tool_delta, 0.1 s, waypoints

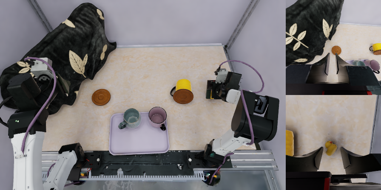R 380 826 470, 0 74 67, 100 -1 1, 66. L -334 556 375, 5 37 93, 100 -9 -2, 20. Camera 855, -2 87 49, 100 2 0

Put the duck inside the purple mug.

R489494506500498502501 L501500500500500500500
